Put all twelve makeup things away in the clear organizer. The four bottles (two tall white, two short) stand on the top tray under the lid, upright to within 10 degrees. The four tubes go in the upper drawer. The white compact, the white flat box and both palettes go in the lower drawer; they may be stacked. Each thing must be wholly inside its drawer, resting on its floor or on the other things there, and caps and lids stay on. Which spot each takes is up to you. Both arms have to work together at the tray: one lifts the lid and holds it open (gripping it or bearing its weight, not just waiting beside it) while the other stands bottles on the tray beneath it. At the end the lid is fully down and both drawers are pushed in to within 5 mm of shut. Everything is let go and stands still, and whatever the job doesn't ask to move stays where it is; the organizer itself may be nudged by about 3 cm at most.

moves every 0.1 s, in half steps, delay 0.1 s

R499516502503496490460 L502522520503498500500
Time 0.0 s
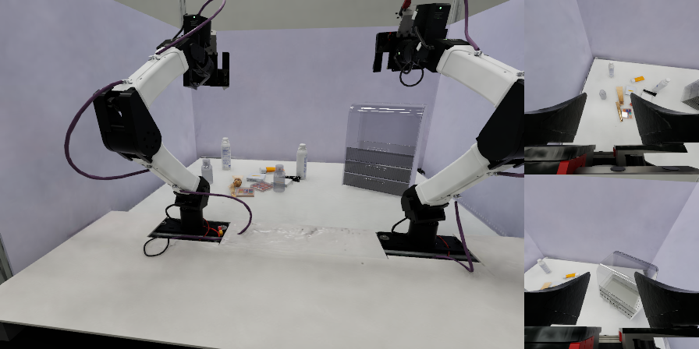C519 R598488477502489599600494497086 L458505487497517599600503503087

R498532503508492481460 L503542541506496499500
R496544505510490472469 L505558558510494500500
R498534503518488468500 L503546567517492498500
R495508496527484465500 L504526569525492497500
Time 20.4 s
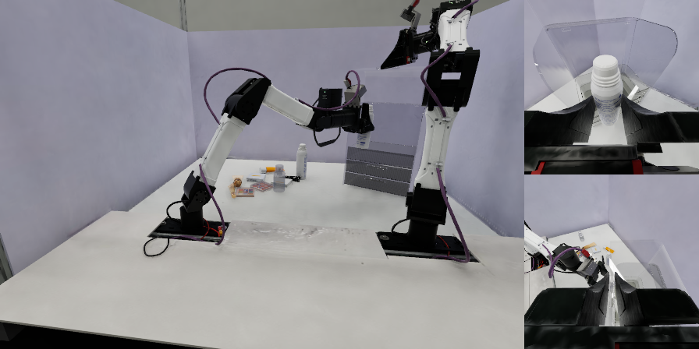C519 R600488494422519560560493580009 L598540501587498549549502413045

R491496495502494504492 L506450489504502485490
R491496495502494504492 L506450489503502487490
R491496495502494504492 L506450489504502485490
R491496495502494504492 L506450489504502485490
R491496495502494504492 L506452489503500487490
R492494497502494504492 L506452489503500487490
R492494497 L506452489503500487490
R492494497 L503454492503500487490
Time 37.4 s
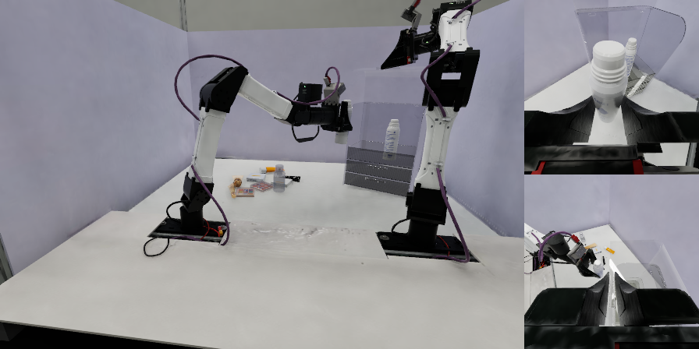C519 R600488494422518559559493580009 L579540501580507559559501420044

R497496498 L556438488511476486490
R497496498 L544434502511482483490
R497496498 L530424524511484480490
R498496499 L526418541512486479490
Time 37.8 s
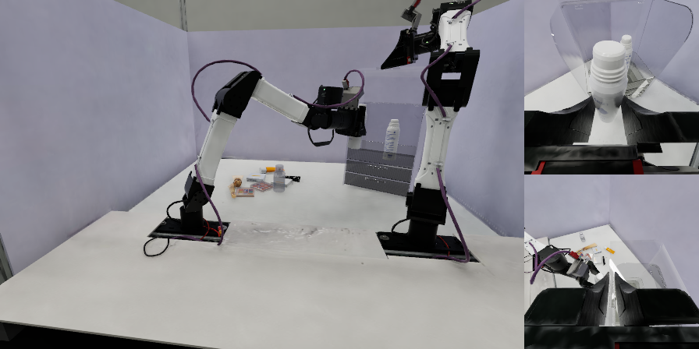C519 R600488494422518559559493580009 L589543496576508564564504423044

R498496499 L521420537511488480490
R498496499 L519426531511492480490
R497496498 L516428525509494482490
R497496498 L514426521508496481490
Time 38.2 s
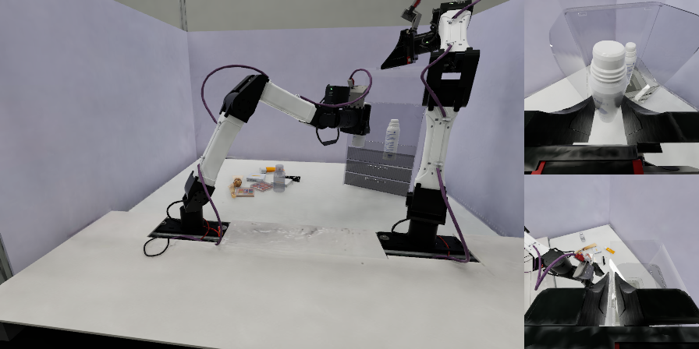C519 R600488494422518559559493580009 L594542500574507567567504426044

R497496498 L515426520508496481490
R498496499 L515424520509496479490
R498496499 L514424518509496479490
R498498499 L509428515509498479490
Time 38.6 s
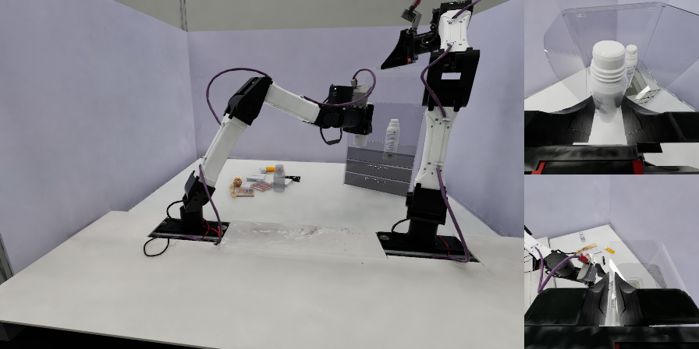C519 R600488494422518559559493580009 L596542502573507568568504427044

R497498498 L504426511509498479490
R497496498 L501424508509498479490
R498496499 L500422510509498479490
R498498499 L501422508509500479490
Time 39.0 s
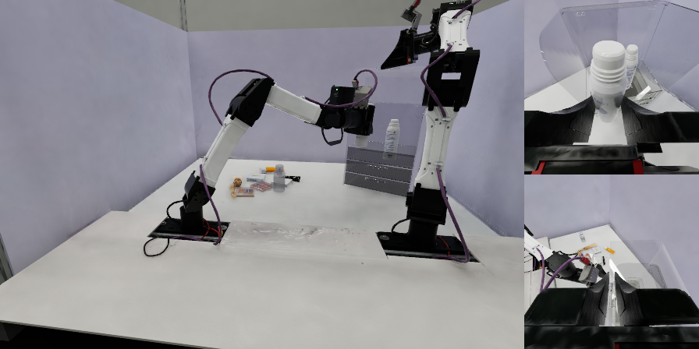C519 R600488494421517559559493580009 L596543502572508569569505427044

R497496498 L501422508509500479490
R497496498 L501422508509500479490
R497498498 L501422508509500479490
R498496499 L501420508510500477490
R498498499 L501420508510500477490
R498496499 L501420508510500477490
R497496498 L501420508510500477490
R497498498 L501420508510500477490
R498498499 L501420508510500477490
R498498499 L501422508509500479490
R498496499 L499432507508500481490
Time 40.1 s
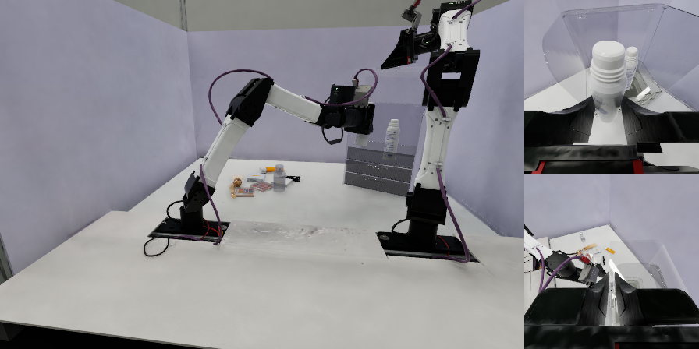C519 R600488494421517559559493580009 L597539503572504569569503427044

R497498498 L498448506507500485490
R497496498 L496466505505500491490
R498498499 L496470502505500491490
R498498499 L495472503503500492490
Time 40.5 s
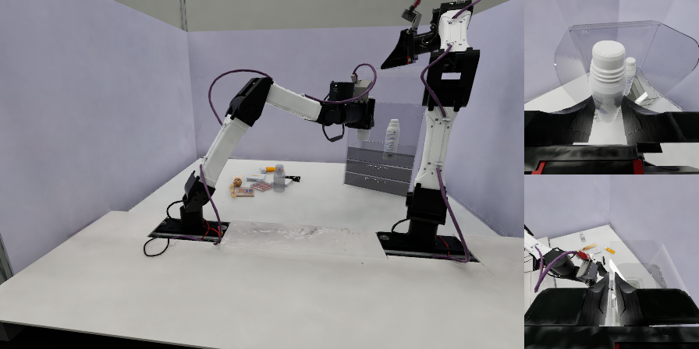C519 R600488494421517559559493580009 L597537503572502569569503428044

R498498499 L495472503503500492490
R498498499 L495472503503500492490
R498498499 L495474503503500492490
R497498498 L495474503503500492490
R497498498 L495472503503500492490
L513476526506498489490
R497498498 L530480546508496486490
R498498499 L548486566510494485490
L551506574508494486490
L551530568506496492490
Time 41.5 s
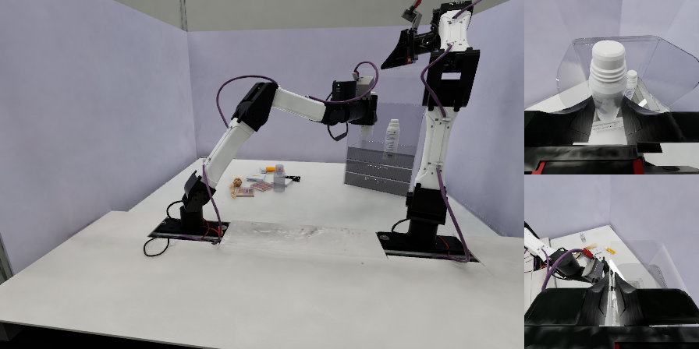C519 R600488494421517559559494581009 L604535512570494571571501430044

L548538561504498495490
R498498499 L543540549
R498498499 L539546541
L535554533
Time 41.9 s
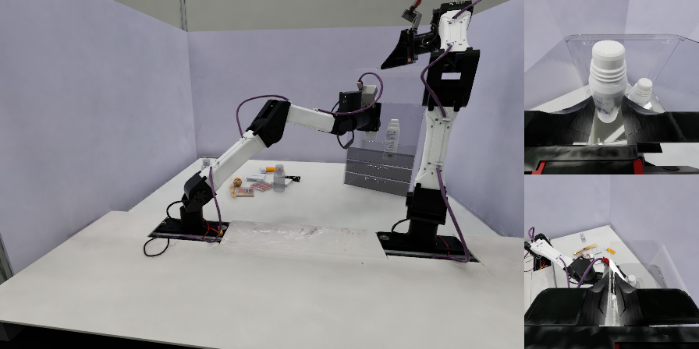C519 R600488494421517559559494581009 L610541520568491573573500432044

L535560533
L525558523499504504490
L514554511498504506490
L506542502498504506490
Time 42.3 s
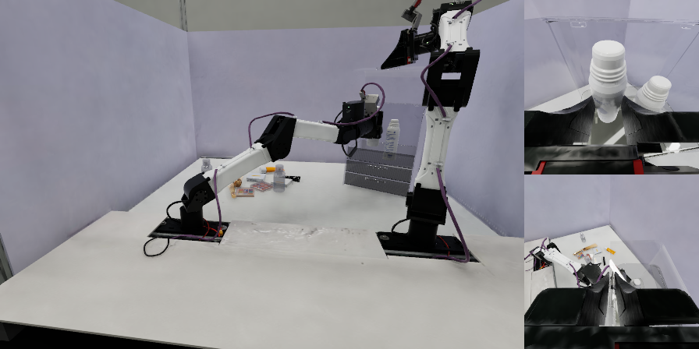C519 R600488494421517559559494581009 L614550525568491573573500432044

L501522498
L501518498500504503514
L501518498500504503511
L501508498500504500510
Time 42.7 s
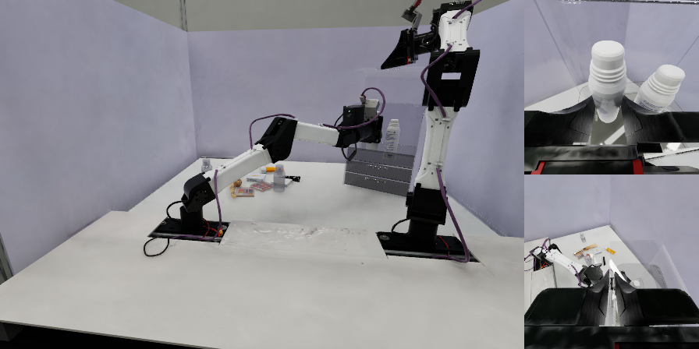C519 R600488494421517559559494581009 L614551525568491573573500432055

L501512498
L501518498498504506500
L501522498497504508500
L481516475497504508500
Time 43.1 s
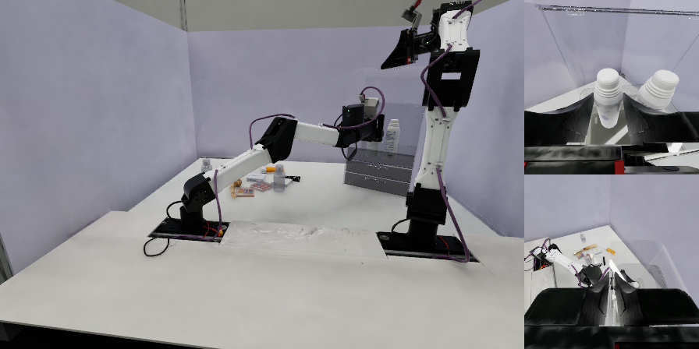C519 R600488494421517559559494581009 L614550525568489573573499432055

L462510455495504509500
L464504456495504509500
L456454442
L450442437505502494500
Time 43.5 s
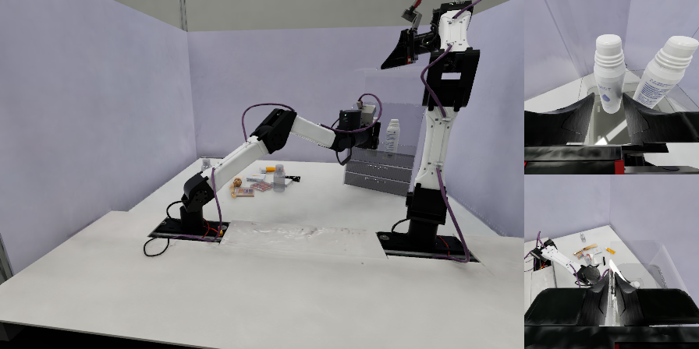C519 R600488494421517559559494581009 L609554522568494573573501431055

L440466424
L435470421501502498531
L431470423501500498531
L425474428501500498523
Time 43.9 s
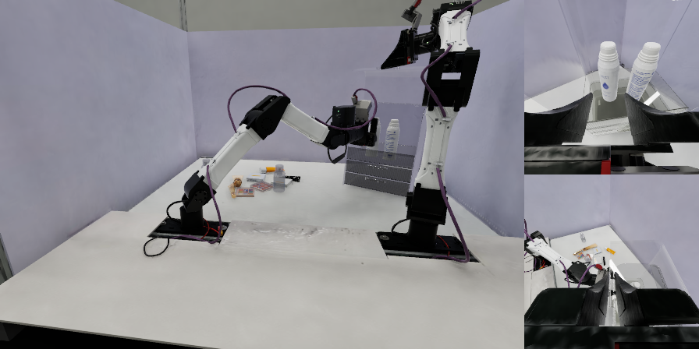C519 R600488494421517559559494581009 L601551511570495572572502430084

L438478446
L430484460498500499500
L421492471496502502500
L404506473494502508500
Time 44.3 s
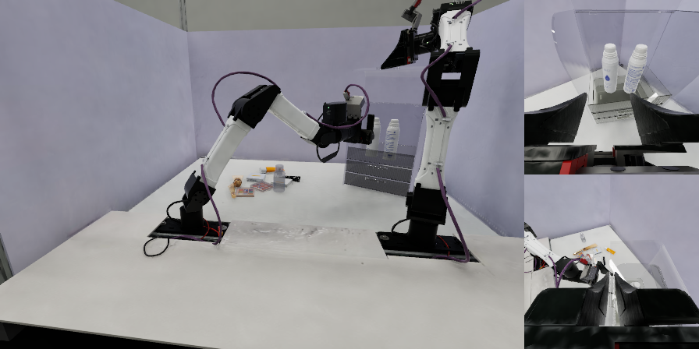C519 R600488494421517559559494581009 L589549503570495572572502430085

L423502475493504505500
L420496485495504503500
L415504489492506504500
L402520486490508510500
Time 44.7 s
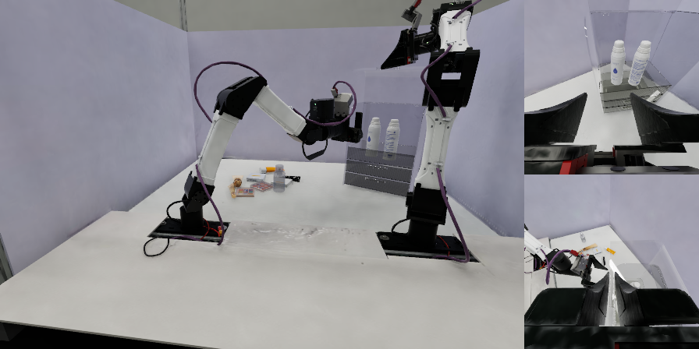C519 R600488494421517559559494581009 L577546502569496572572503431085

L420520485488508508500
L422520482488508508500
L422532476487510510500
L410554472483510515500
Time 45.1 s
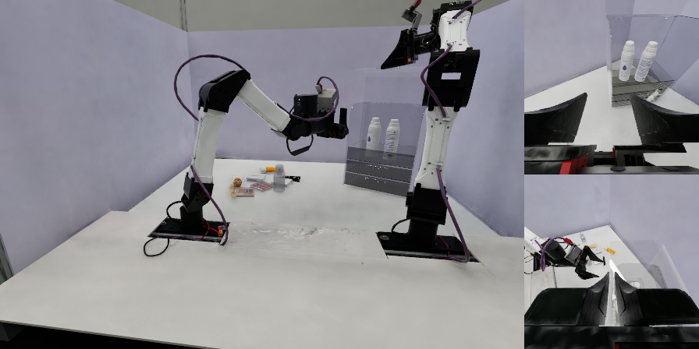C519 R600488494421517559559494581009 L567543502570496571571502430085

L423554478483508515500
L425552476484508513500
L424558470484510513500
L410576465482510516500
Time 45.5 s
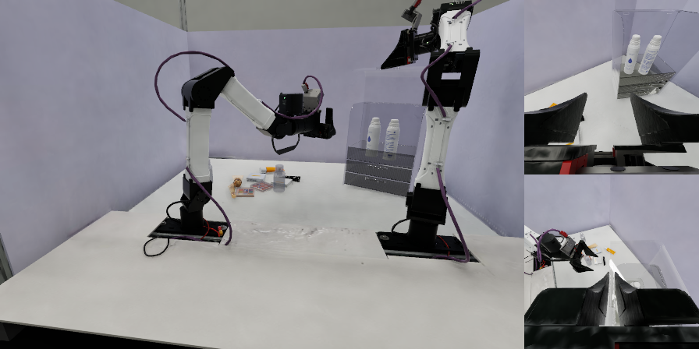C519 R600488494421517559559494581009 L555544500571499570570502429085

L424568470484508513500
L426566467486508512500
L429570464486508512500
L416582461484508513500
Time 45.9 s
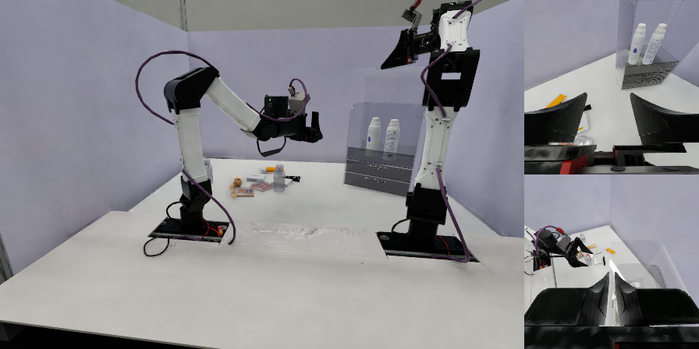C519 R600488494421517559559494581009 L543548498572503570570502428085

L429570467486508512500
L430566465487508510500
L430572463486508512500
L419588457483508515500
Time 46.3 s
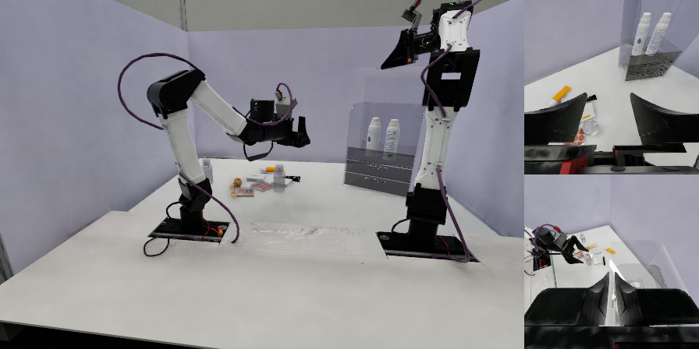C519 R600488494421517559559493581009 L531552494572505569569502428085

L432580464484508513500
L433578462483508512500
L430584460482510514500
L418598455480510515500
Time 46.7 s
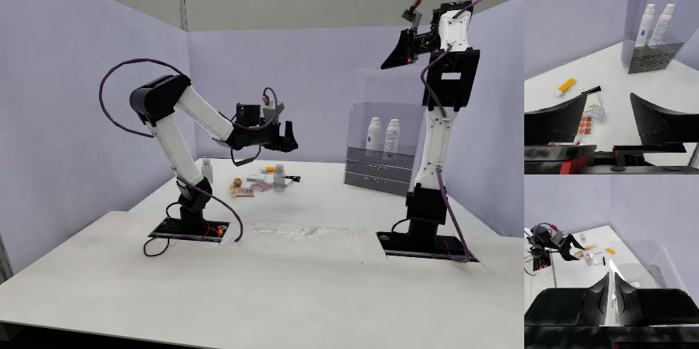C519 R600488494421517559559493581009 L522555492572505569569502427085

L433588459480510515500
L437588458482510514500
L439592454480512515500
L430602453479512517500
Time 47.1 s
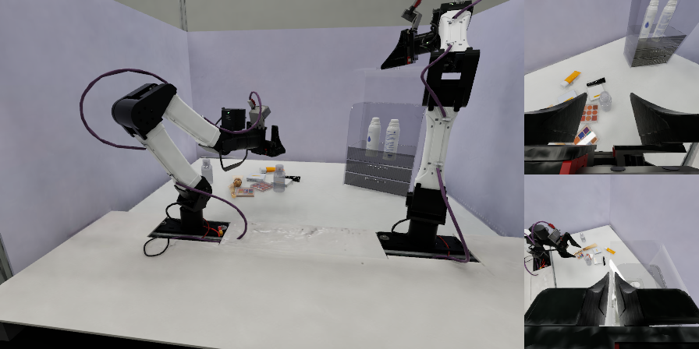C519 R600488494421517559559493581009 L510559490572506569569501427085

L436596455479512517500
L469596468480512515500
L499602479478514515500
L513604487478512515500
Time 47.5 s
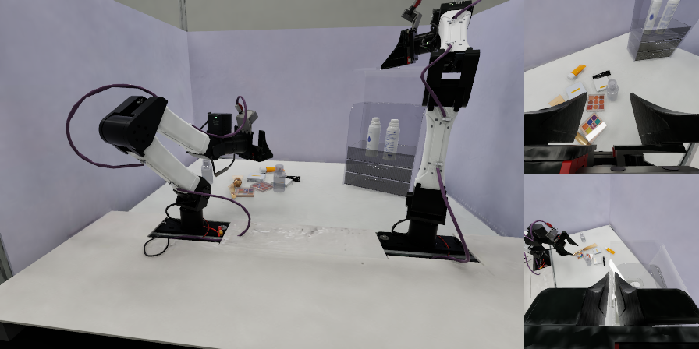C519 R600488494421517559559493581009 L503562488573507568568503427085

L513592493481510511500
L507570491488506506500
L509546489495506503500
L507540491496506502500
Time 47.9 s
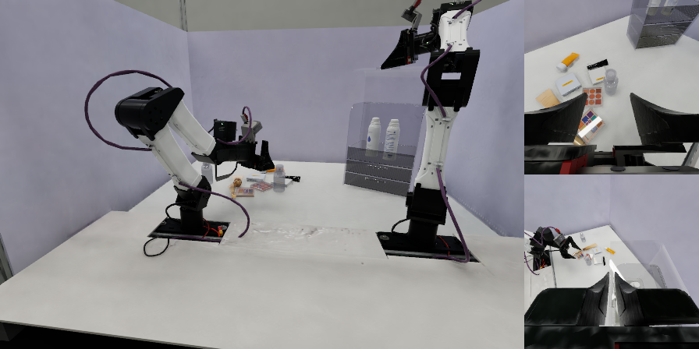C519 R600488494421517559559493581009 L505571490573515566567501426085

L506548489492506504500
L505550491492504504500
L504546485492506504500
L502540481492506504500
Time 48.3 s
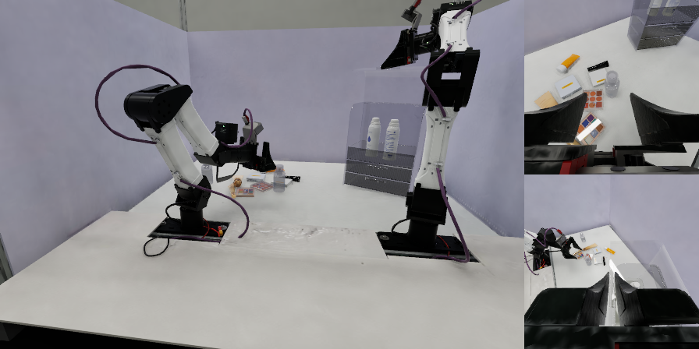C519 R600488494421517559559493581009 L506573492573515566567501426085

L499538479492504504500
L499538476491506505500
L497542475491506505500
L496544476488504506500
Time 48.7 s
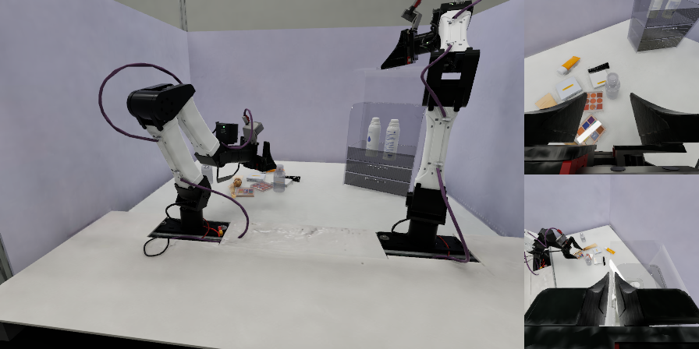C519 R600488494421517559559493581009 L506572492574513566567502426085

L497544475488506506500
L498546473488506506500
L497546475488506506500
L498546473487506507500
L497546475487506507500
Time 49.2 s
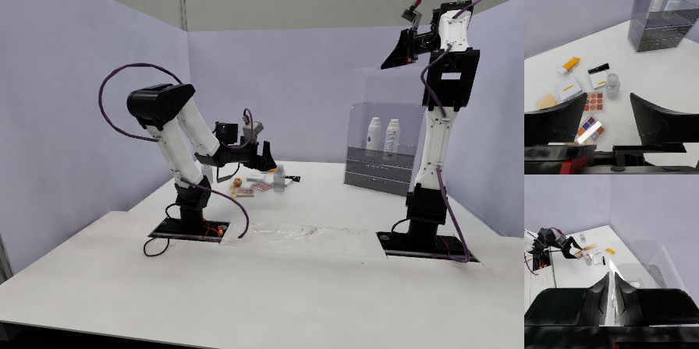C519 R600488494421517559559493580009 L506572492574512566567502426085

L498548473487506507500
L497548475487504507500
L498548473487506507500
L495548473487504507500
L494548475487504507500
L494548475487504507500
L494548475487504507500
L495548473487504507500
L495548473487504507500
L494548475487504507500
L494548475487504507500
L494548475487504507500
L495548473487504507500
L494548475487504507500
L495544478488504506500
L498536480489504507500
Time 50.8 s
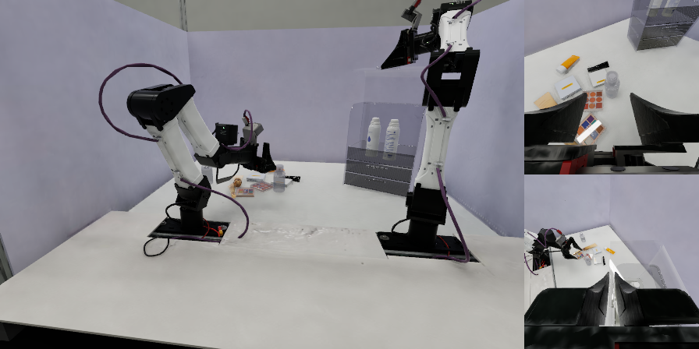C519 R600488494421517559559493580009 L506573492574514566567501426085

L498536480489504507500
L515546494488504506500
L531558509488504506500
L547566524489504504500
L553548539
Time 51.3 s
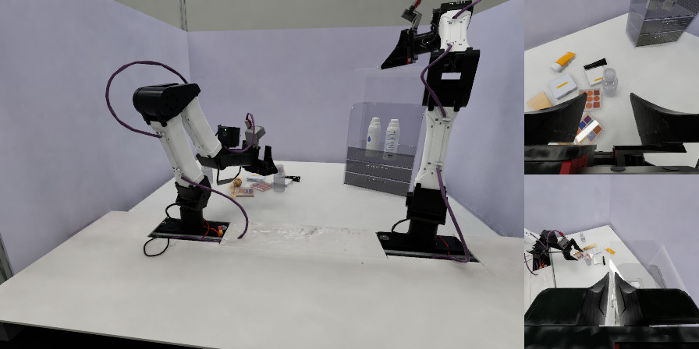C519 R600488494421517559559493580009 L509582492575522562564499423085

L556520549504498495500
L559494557511496489500
L548492548509496489500
L534500534505496491500
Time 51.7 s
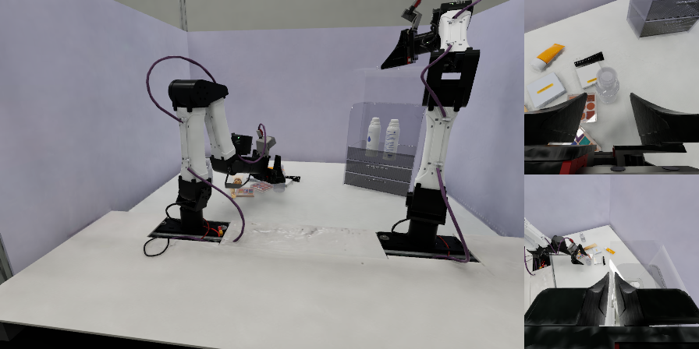C519 R600488494421517559559493580009 L517587499575522562564500423085

L523500523502496494500
L519500518502498494500
L515502510498498496460
L509504505498498496460
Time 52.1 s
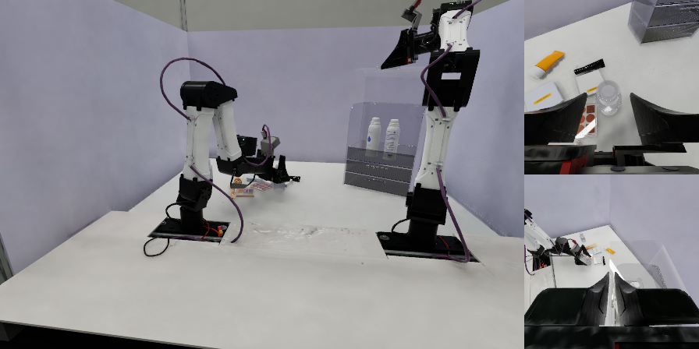C519 R600488494421517559559493580009 L520588502575519563564501424076

L504504501497498498460
L503504500497498498478
L503506500496498499481
L503504500496498499482
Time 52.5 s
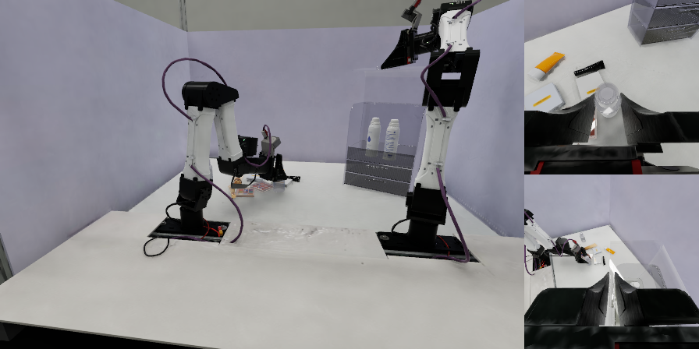C519 R600488494421517559559493580009 L521587502575519563564501424045

L503506500496498499482
L502466501
L502426501
L524392499497500498490
L549368496502504494490
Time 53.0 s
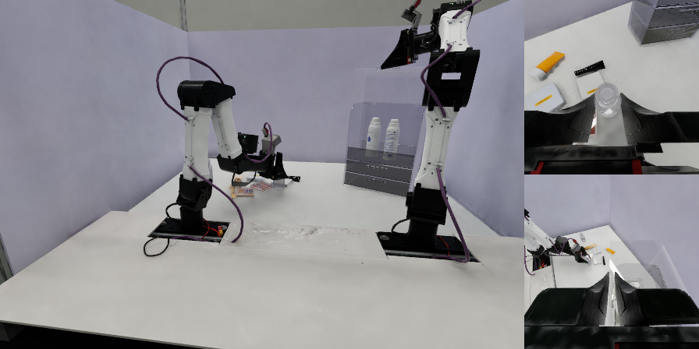C519 R600488494421517559559493580009 L521580503575519564565501424045

L571402490498506496490
L579454484490506503490
L575488483486504504490
L553500491488500506490
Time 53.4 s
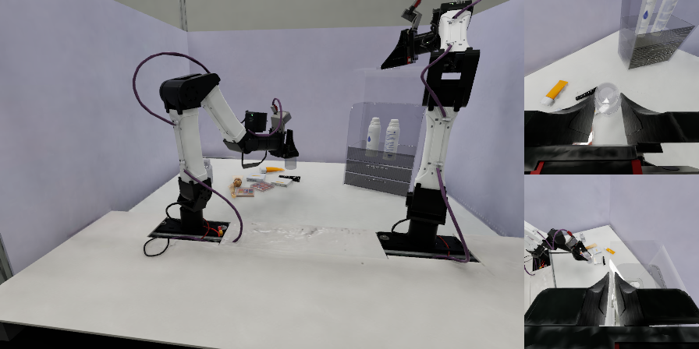C519 R600488494421517559559493580009 L535564501579514559559502420045

L557492496492498501490
L564478497494500498490
L577464497
L564466497497502495490
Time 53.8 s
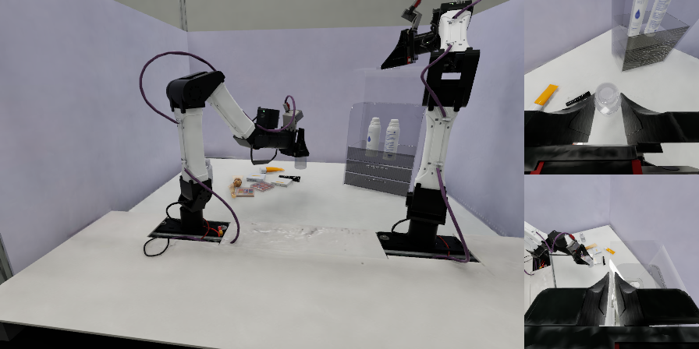C519 R600488494421517559559493580009 L544562500580516558559502419045

L565466495
L565468495495502496490
L577464497497502498490
L562470496
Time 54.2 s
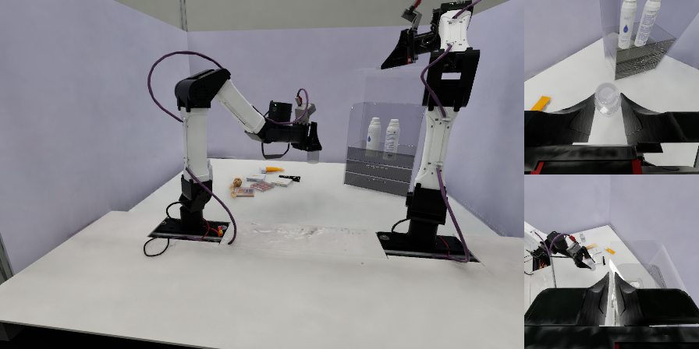C519 R600488494421517559559493580009 L556555499582514555555502417045

L566468491498502496490
L567470492495502496490
L579462494497504495490
L564468497
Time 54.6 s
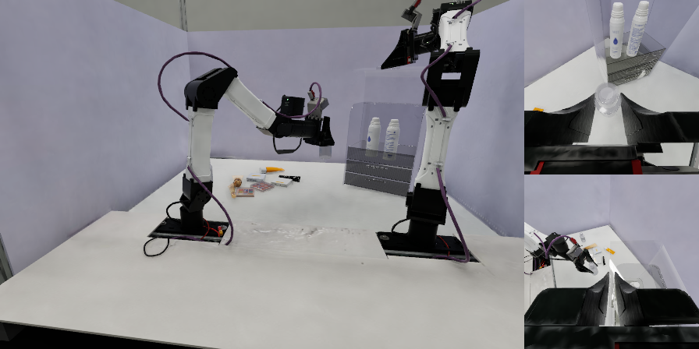C519 R600488494421517559559493580009 L565551498584512553553502415045

L565468492498502496490
L567468492497502498490
L581460490498504496490
L566468491
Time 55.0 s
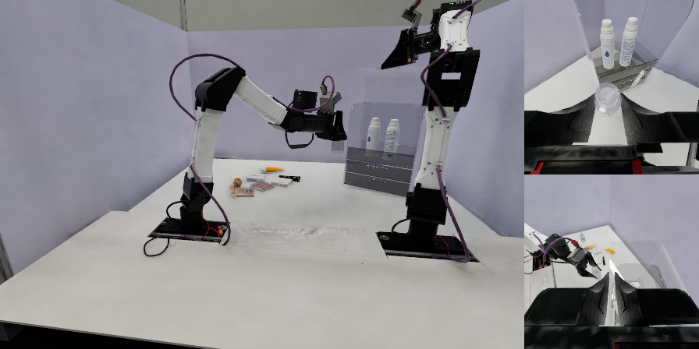C519 R600488494421517559559493580009 L576546497585511551551502414045

L563470488497504498490
L566470491497502498490
L576464491497504498490
L563468494
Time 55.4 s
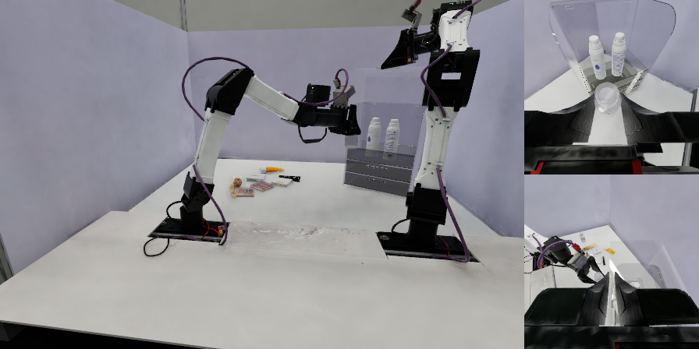C519 R600488494421517559559493580009 L587541496587509548548502413045

L554482497
L546492503
L544496512
L540498511496500499490
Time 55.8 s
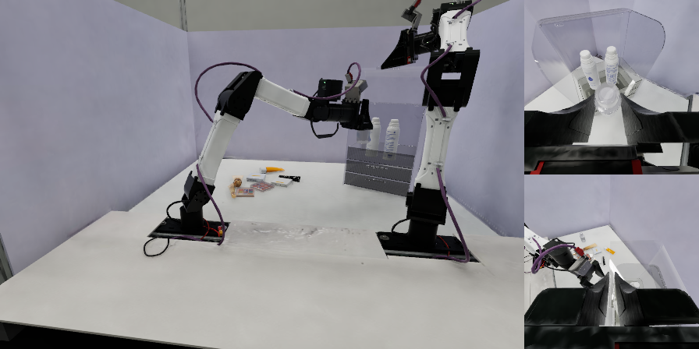C519 R600488494421517559559493580009 L596538496588508547547502412045

L531498509
L523496506
L523490503
L522486502
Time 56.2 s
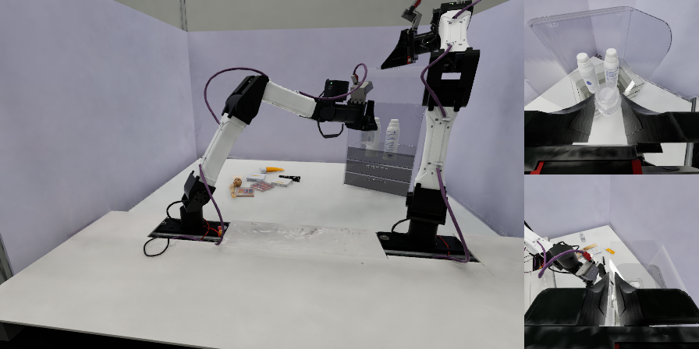C519 R600488494421517559559493580009 L600539498588510547547502412045

L523486503
L522490502
L517492501
L511494499
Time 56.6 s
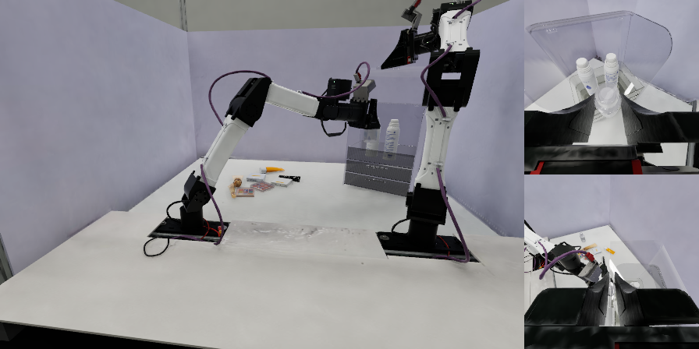C519 R600488494421517559559493580009 L602538499588509547547502412045

L508494496
L507492495
L507490495
L507490495
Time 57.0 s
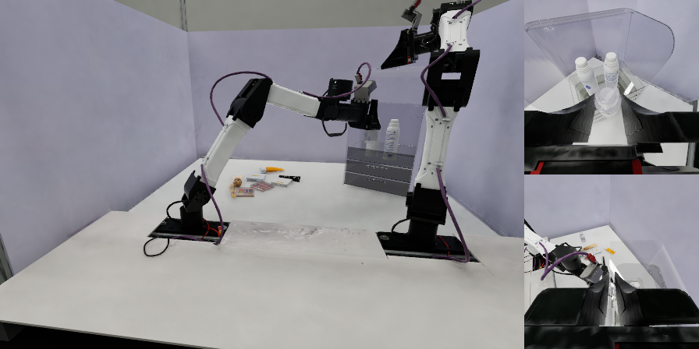C519 R600488494421517559559493580009 L603539499588510547547502412045

L507490495
L507490495
L505490497
L504492498
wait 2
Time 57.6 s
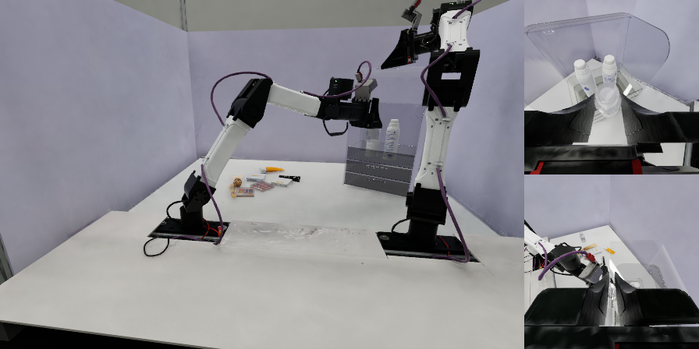C519 R600488494421517559559493580009 L603537499588508547547501412045

hold
hold
hold
hold
hold
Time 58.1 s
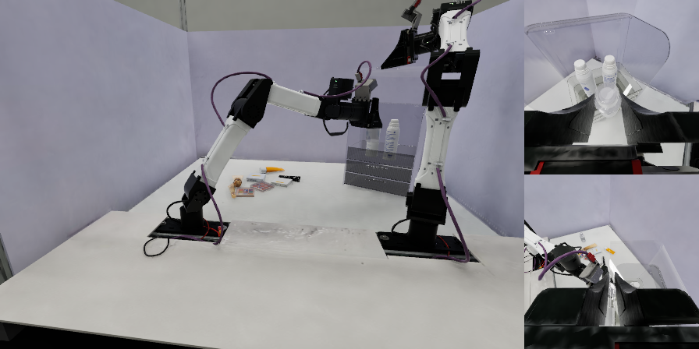C519 R600488494421517559559493580009 L604537499588509547547500412045

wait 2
L527504511
L555508521500504500490
L552510518
L555528518499504504490
L555540518495504509490
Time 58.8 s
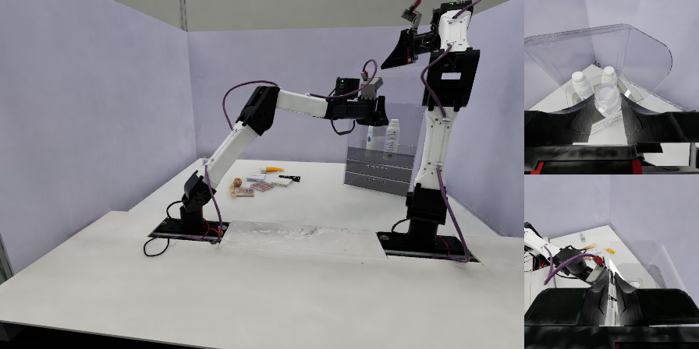C519 R600488494421517559559493580009 L612538503588507547547500412045

L552544515495504509490
L537566509493504515490
L516596500489504524490
L510598497487504526490
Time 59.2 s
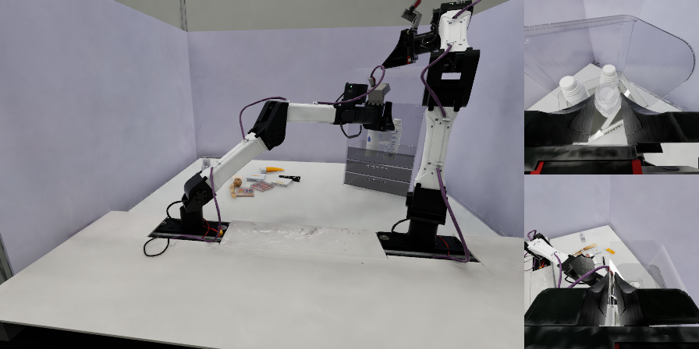C519 R600488494421517559559493580009 L618545506588511547547501412045

L507576495491504518490
L502556494494504511490
L501534493496504505490
L501522493
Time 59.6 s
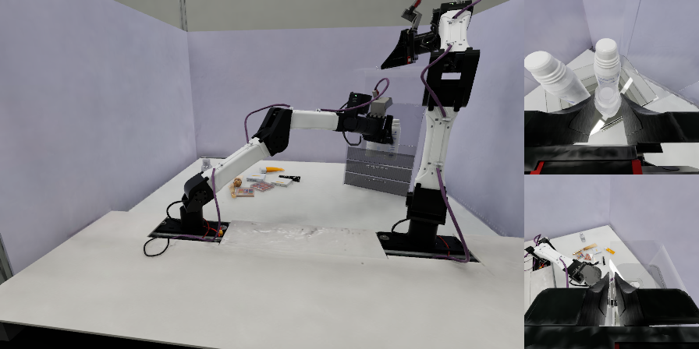C519 R600488494421517559559493580009 L619556506586520546547501412045

L501514493500504500520
L501502493500504497520
L501494493501504496518
L499500492
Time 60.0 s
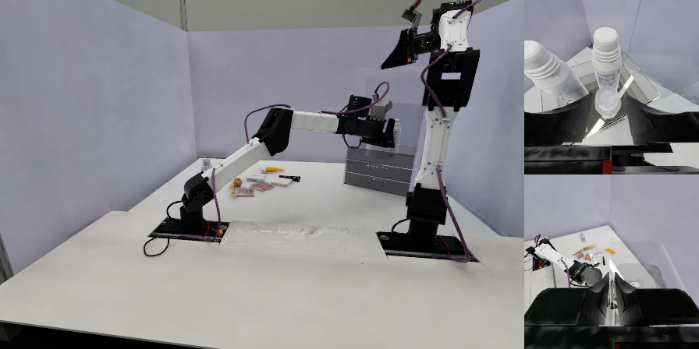C519 R600488494421517559559493580009 L619556506587519546547501412064

L497506490
L496506489
L496504489
L472496478
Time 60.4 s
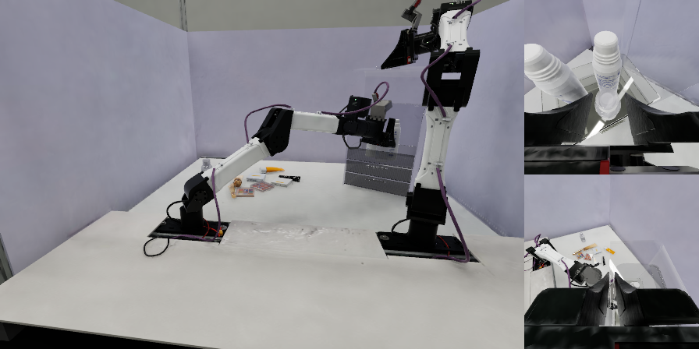C519 R600488494421517559559493580009 L619556506587518546547501412064

L448486466
L424468455
L414432450
L422430454504504495500
